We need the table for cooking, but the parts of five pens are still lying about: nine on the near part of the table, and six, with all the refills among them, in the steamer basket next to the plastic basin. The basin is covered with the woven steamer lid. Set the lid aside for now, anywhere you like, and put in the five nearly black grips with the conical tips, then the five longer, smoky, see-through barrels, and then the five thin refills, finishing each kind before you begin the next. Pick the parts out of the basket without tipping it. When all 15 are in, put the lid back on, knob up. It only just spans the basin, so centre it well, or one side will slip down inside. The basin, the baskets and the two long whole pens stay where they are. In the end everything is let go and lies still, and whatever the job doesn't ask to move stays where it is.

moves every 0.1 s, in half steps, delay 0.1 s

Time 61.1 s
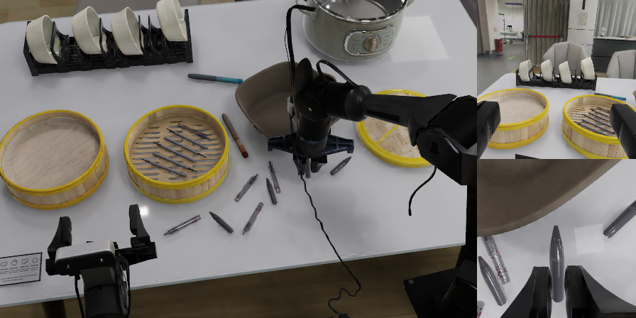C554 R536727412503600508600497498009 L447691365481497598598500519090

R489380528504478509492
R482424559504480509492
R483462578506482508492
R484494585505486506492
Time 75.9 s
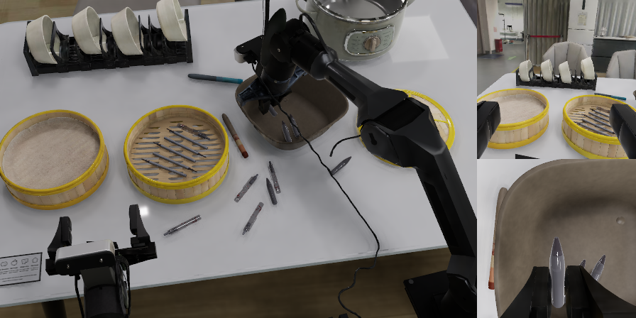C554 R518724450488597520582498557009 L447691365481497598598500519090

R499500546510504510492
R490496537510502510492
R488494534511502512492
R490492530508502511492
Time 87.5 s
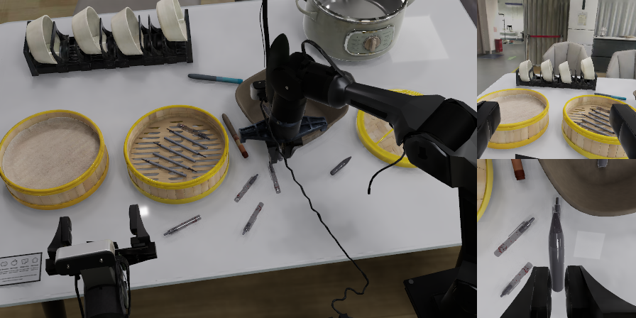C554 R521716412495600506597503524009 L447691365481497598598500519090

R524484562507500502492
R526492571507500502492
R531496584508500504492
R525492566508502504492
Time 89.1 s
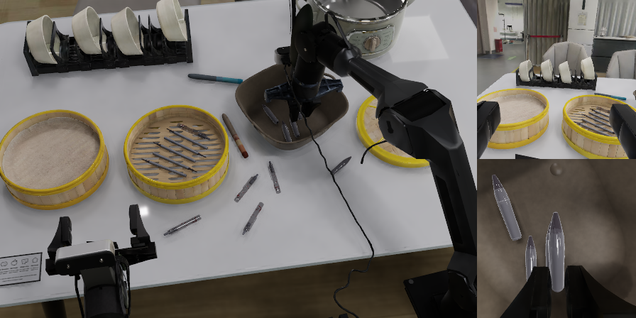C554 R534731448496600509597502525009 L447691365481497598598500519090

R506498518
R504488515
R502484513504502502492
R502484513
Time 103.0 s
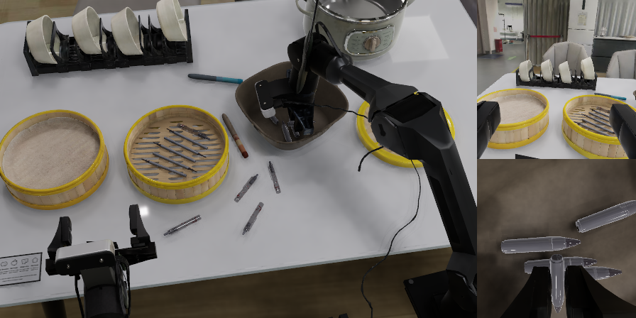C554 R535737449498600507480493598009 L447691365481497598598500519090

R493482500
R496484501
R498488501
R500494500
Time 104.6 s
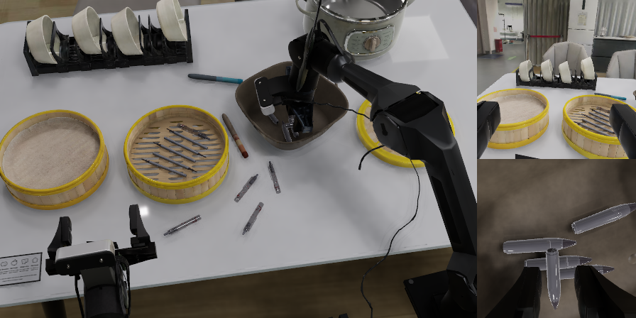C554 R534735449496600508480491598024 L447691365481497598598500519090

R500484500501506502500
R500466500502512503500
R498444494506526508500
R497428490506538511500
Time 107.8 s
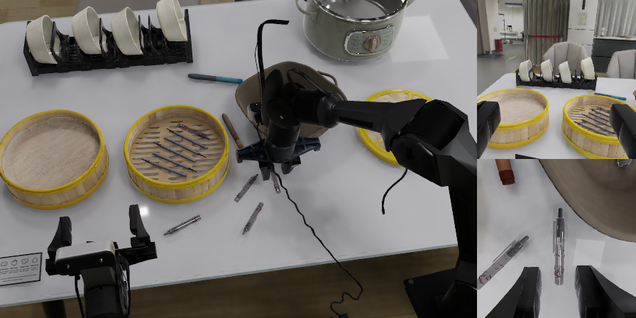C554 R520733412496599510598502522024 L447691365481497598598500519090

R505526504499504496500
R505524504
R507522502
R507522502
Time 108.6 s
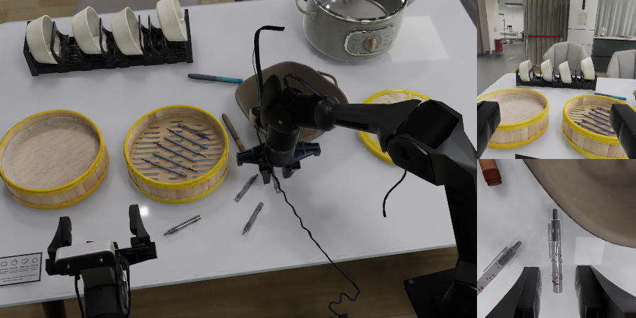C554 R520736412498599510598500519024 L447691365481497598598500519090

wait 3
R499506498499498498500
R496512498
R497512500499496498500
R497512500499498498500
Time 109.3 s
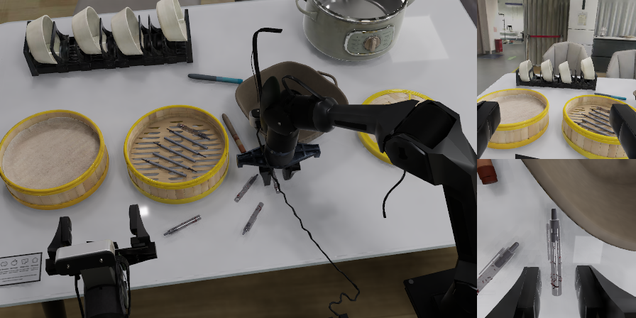C554 R521738412499600509598499519024 L447691365481497598598500519090

R496512501499498498500
R496514501498498497500
R496514501
R494508502
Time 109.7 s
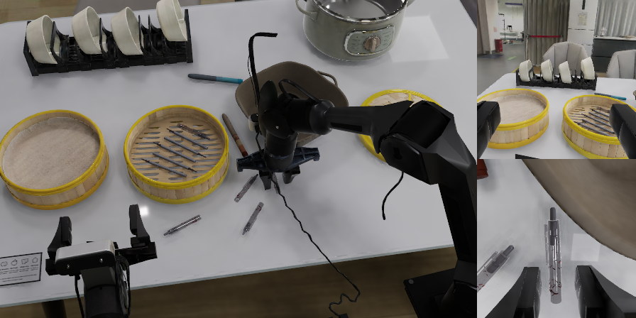C554 R521741412501600508598498519024 L447691365481497598598500519090

R494502502
R494500502
R496500501
R496500501
hold
R498502501499498498476
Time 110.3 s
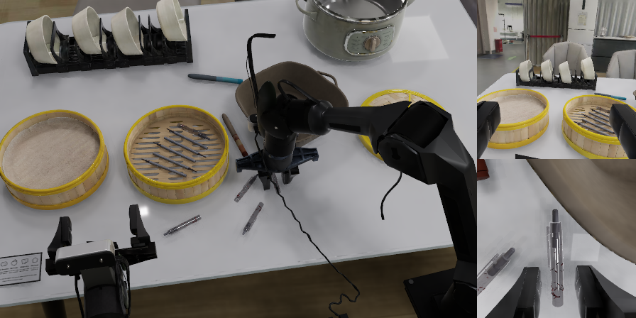C554 R520741412501600508598498519024 L447691365481497598598500519090

R498500501499498498476
R502500499499500498490
R506500498499500498493
R504500499499500498493
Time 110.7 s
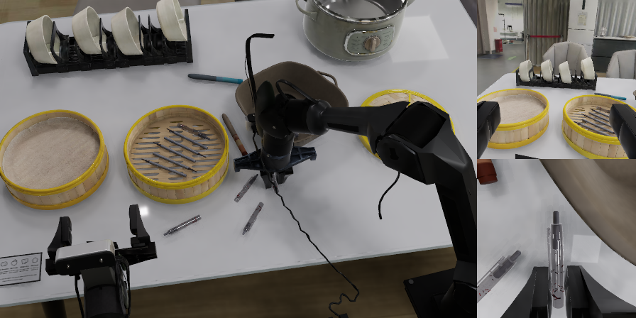C554 R519741412500600508598498520008 L447691365481497598598500519090

R504500499499500498493
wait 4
R500480497
R498462494
R492420493502494503493
R485380494506490508493
R483350500510482513493
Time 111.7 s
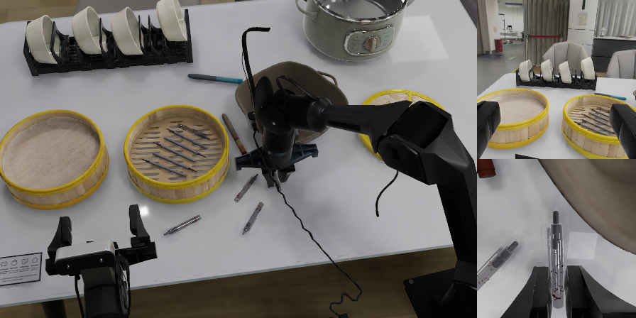C554 R520736412502600507597496522008 L447691365481497598598500519090

R484340505511478514493
R496380531510478513493
R507420555510480510493
R514450575509482508493
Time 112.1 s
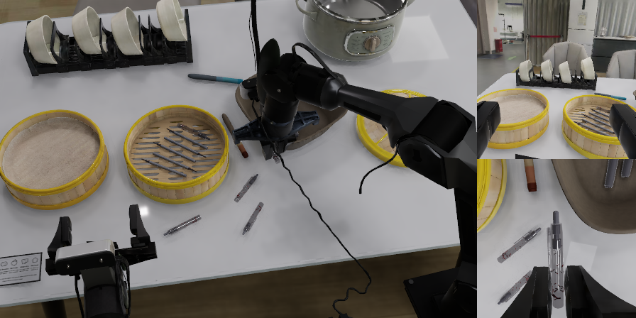C554 R518715414496599512594500534008 L447691365481497598598500519090

R513468560508490507493
R513488563505490506493
R512502569505490506493
R515508584506486505493
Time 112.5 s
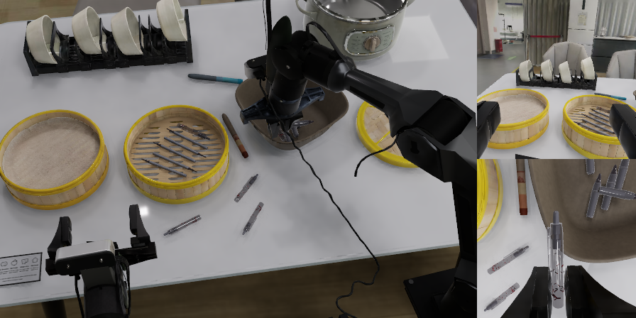C554 R521712424493599514591500542008 L447691365481497598598500519090

R513504570506490505493
R509514566504490505493
R508524564504490505493
R511534567502490503493
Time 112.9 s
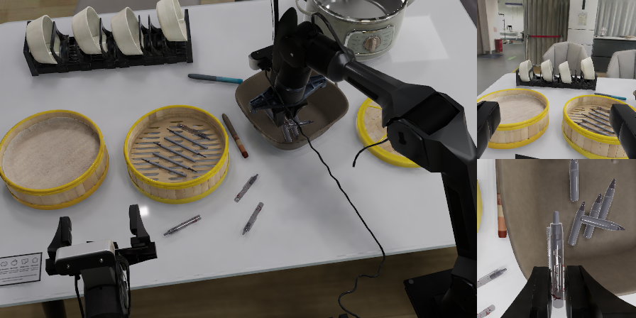C554 R524717435493599514588499548008 L447691365481497598598500519090

R508524554502492503493
R501522542501496504493
R497520530
R497518522501500504493
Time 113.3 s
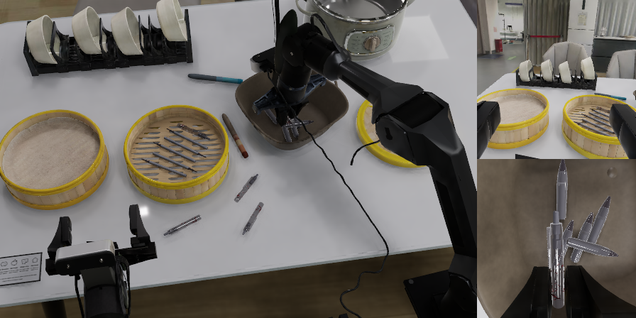C554 R527725442495599511585498553008 L447691365481497598598500519090

R496514521501502504493
R494508522502502506493
R494496519503502508493
R495492516503502508493
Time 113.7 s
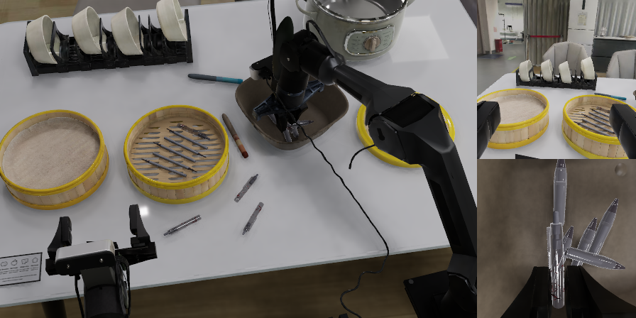C554 R527731443497600508585498553008 L447691365481497598598500519090

R494490515503502508493
R492492513503502508493
R492494513503504508493
R494494512503504508493
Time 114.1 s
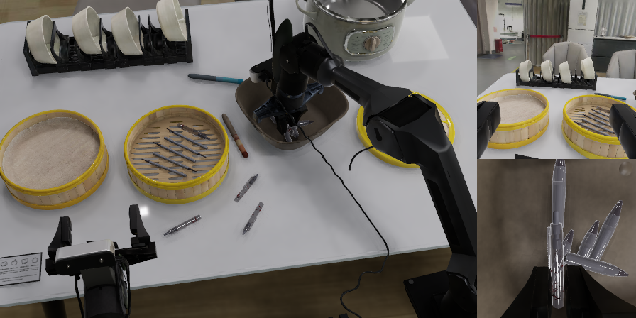C554 R527734443498600507584498554008 L447691365481497598598500519090

R492488513506504508493
R492482513506504508493
R492480513506504508493
R491480512506504508493
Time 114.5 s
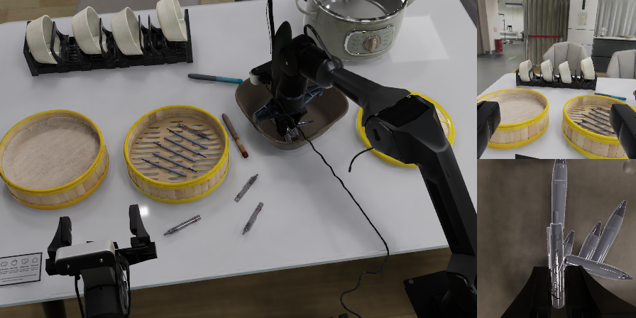C554 R528735444498600506584498554008 L447691365481497598598500519090

R491480512506504508493
R491480512504504509493
R493482510505502506493
R494482509505502506493
R496486505
R498488504
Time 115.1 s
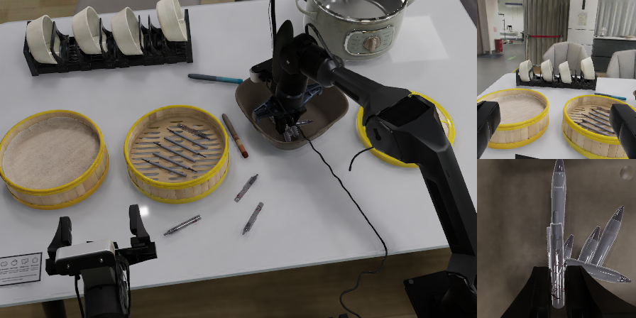C554 R527734445496600508585500553008 L447691365481497598598500519090

R500492500
hold
hold
R502504499
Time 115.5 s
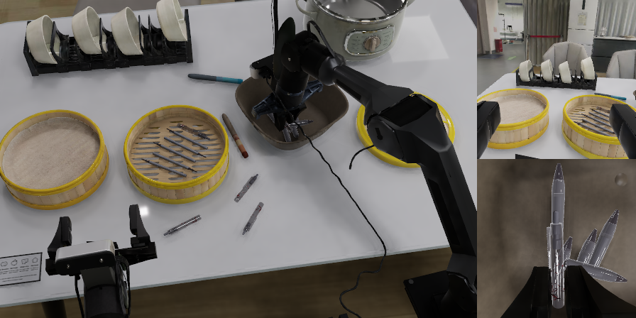C554 R526733445494599509585500552008 L447691365481497598598500519090

R502504499
R502504499
R502504499
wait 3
R500500500500500500516
R500500500500500500517
R500500500500500500512
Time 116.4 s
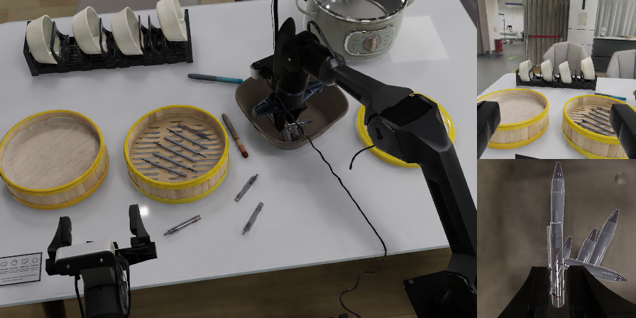C554 R527733445494599509585500552017 L447691365481497598598500519090

hold
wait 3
R499486498502494499500
R498470497503490500500
R496450491507476500500
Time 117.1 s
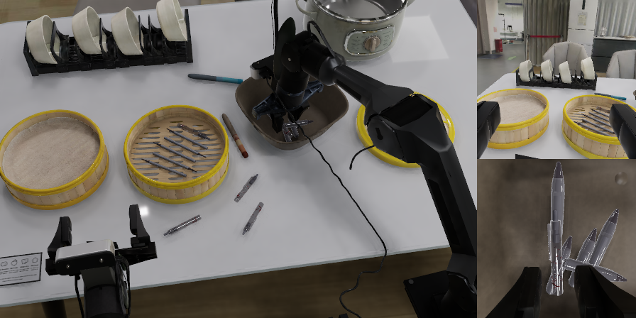C554 R527733445494599509585500553024 L447691365481497598598500519090

R495434484510462500500
R489432468510454497500
R485438454509450496500
R479454438505450494500
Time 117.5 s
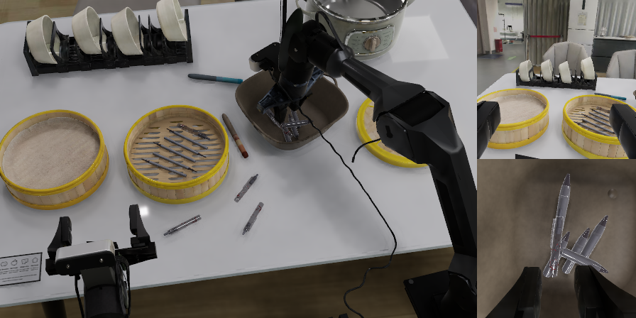C554 R527723444491599513574497567024 L447691365481497598598500519090

R474466429503448490500
R473480428502448489500
R473490428500448487500
R476500428500450487500
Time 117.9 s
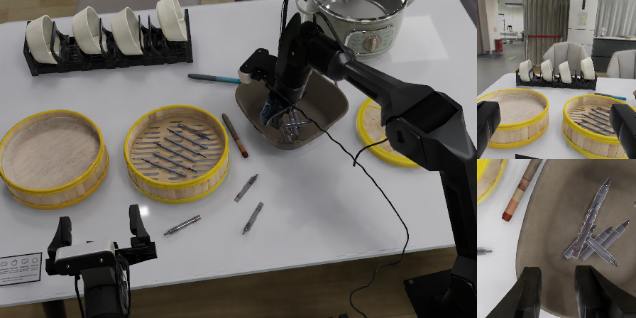C554 R523717434490599513553494584024 L447691365481497598598500519090

R480504430500450487500
R479508433499450488500
R479508436499448488500
R477510437502448489500
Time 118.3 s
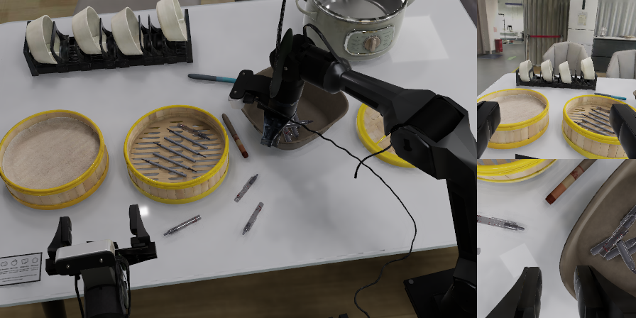C554 R520716423492599509529493596024 L447691365481497598598500519090

R476510435502448489500
R476512435500448490500
R477512437500450490500
R479516438500450490500
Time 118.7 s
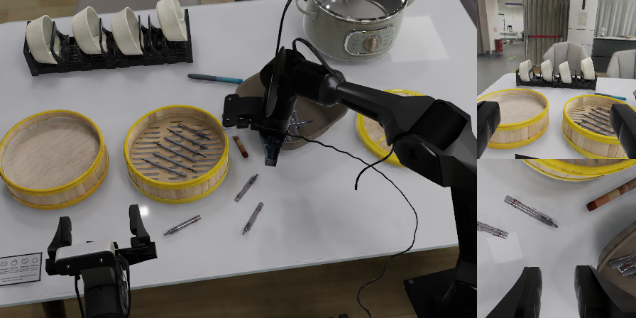C554 R517716413493600507501493600024 L447691365481497598598500519090

R477518437500450490500
R479526438500448490500
R480530437500448490500
R483540440500448490500
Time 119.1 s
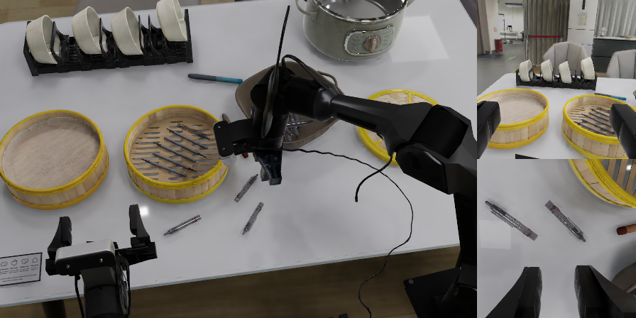C554 R514718403494600505475494597024 L447691365481497598598500519090

R483546445500448490500
R485554454500448490500
R488558461500450490500
R495550474498464491500
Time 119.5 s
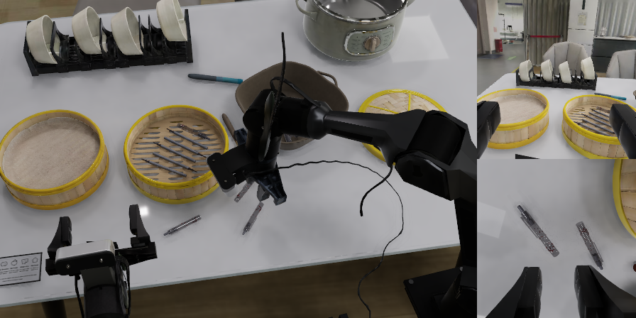C554 R511722396495600504450494586024 L447691365481497598598500519090

R497552480498464491500
R500554483498466491500
R500552483497466490500
R501550484497466490500
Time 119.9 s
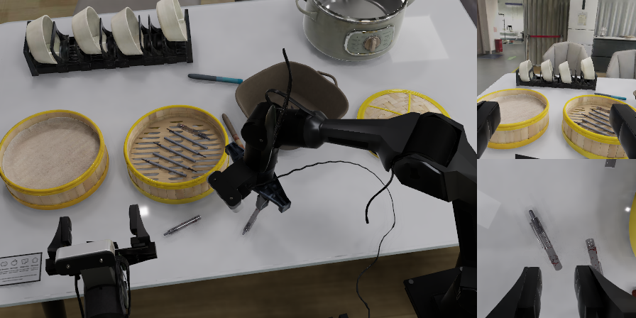C554 R510727394495600504435494575024 L447691365481497598598500519090

R502546486497468490500
R503544488498470491500
R503542488498474491500
R505542486497468490500
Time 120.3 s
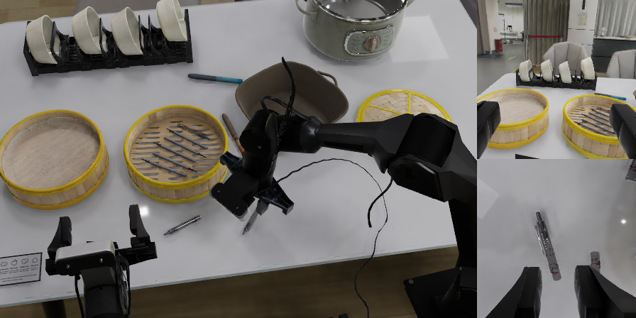C554 R510731394495600503424494565024 L447691365481497598598500519090

R504542489497462490500
R506538488497466490500
R506532488496478491500
R506528488496488491500
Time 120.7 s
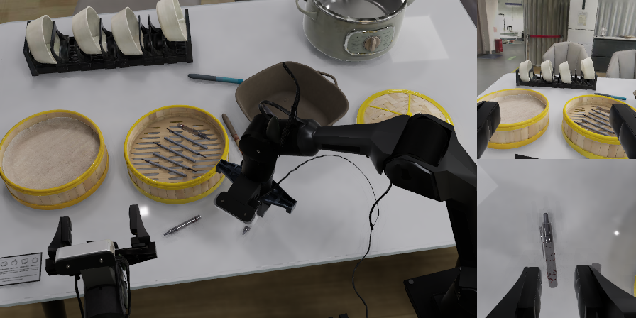C554 R509733394496600503414495551024 L447691365481497598598500519090

R506526488496494491500
R507524490497496492500
R507524490497496492500
R504518492498496494500
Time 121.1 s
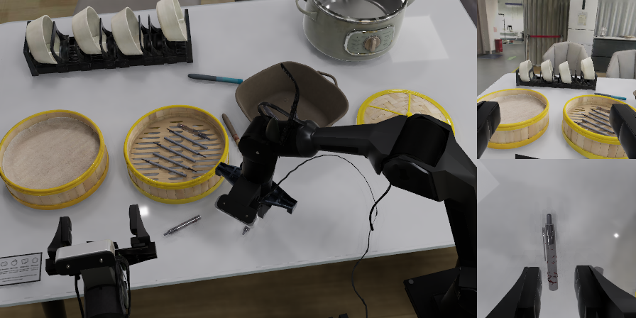C554 R510735393497600502413496549024 L447691365481497598598500519090

R504512492498498494500
R502506496
hold
hold
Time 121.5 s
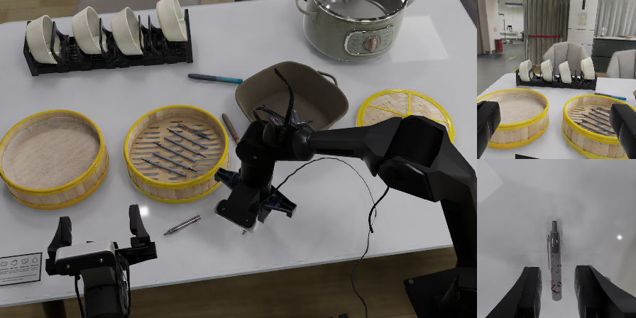C554 R510737392499600501412498548024 L447691365481497598598500519090

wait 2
R502506503499498498500
R505510506
R505510506
R502512503498498497500
R502516503
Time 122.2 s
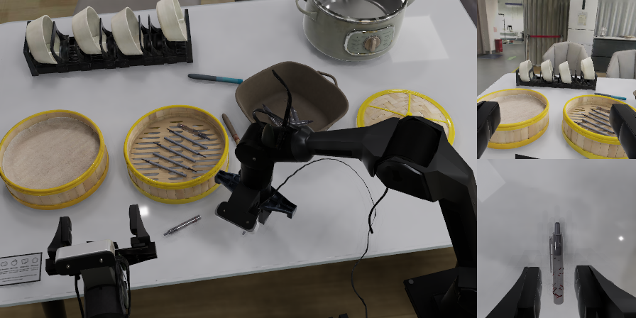C554 R510738392500600500412500547024 L447691365481497598598500519090

R501518504
R501516504498500497500
R499512506
R499506506
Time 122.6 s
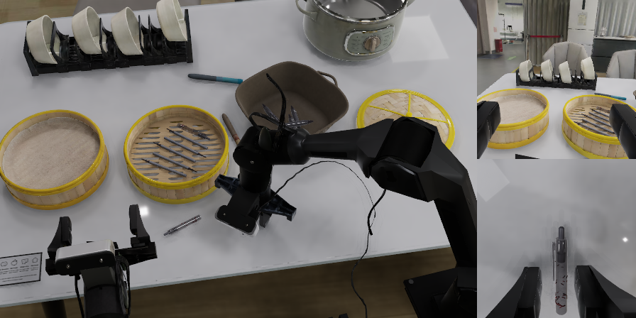C554 R510741392502600499412502547024 L447691365481497598598500519090

R501502504
R501502504
R501502504
R501502504
R502502503
hold
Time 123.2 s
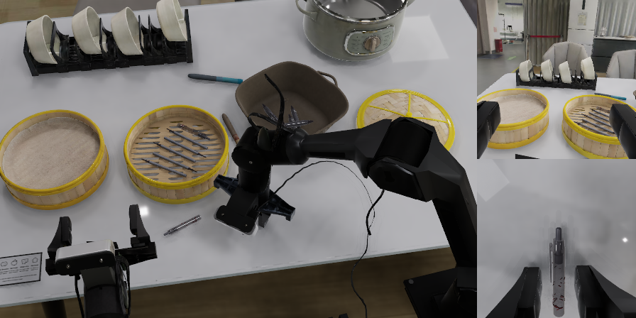C554 R510741392502600499411502546024 L447691365481497598598500519090

hold
hold
hold
R501500502500500500477
R500500500500500500477
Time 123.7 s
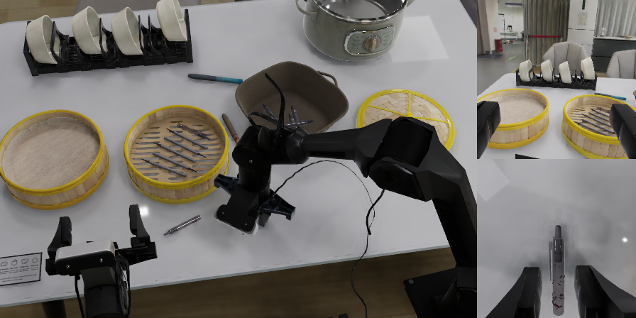C554 R510741392502600499411502546017 L447691365481497598598500519090

R502500499500500500490
R502502499500500500493
R500500497500500500493
R500500497500500500493
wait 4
R502482499
R500462500501502502493
R501422502505504504493
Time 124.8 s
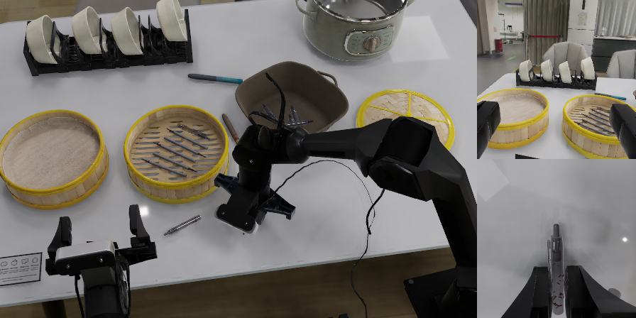C554 R510741393502600499412502547008 L447691365481497598598500519090

R501384504509508508493
R502362526511510512493
R505358546515512514493
R515390569514510512493
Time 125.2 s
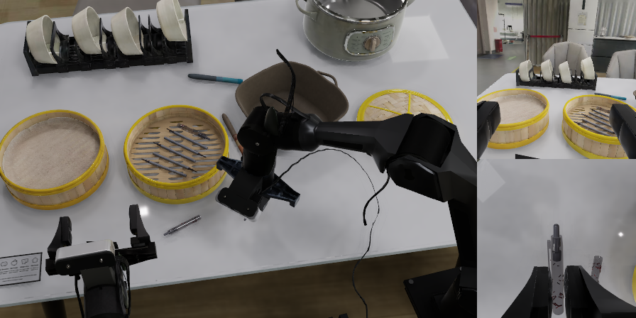C554 R511726394499600502413498550008 L447691365481497598598500519090

R520422583513510510493
R522444589512510509493
R514460562509506506493
R514472565509504506493
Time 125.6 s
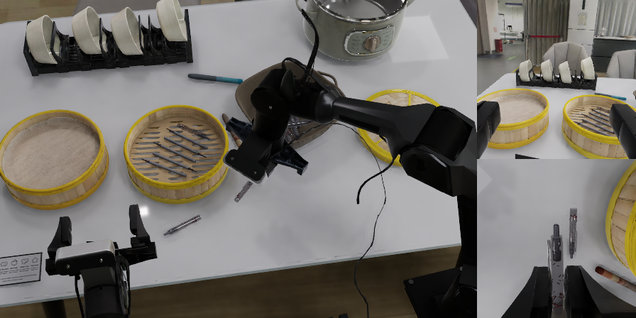C554 R514715406494600507417491556008 L447691365481497598598500519090

R515484574509504506493
R519488588512506506493
R511490572509504506493
R510490573510504507493
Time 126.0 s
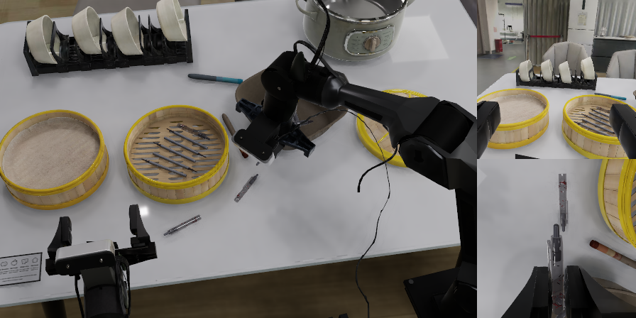C554 R518715416494599510419490558008 L447691365481497598598500519090

R510488580512504509493
R513488593514506509493
R507486575512506509493
R507486575512506509493
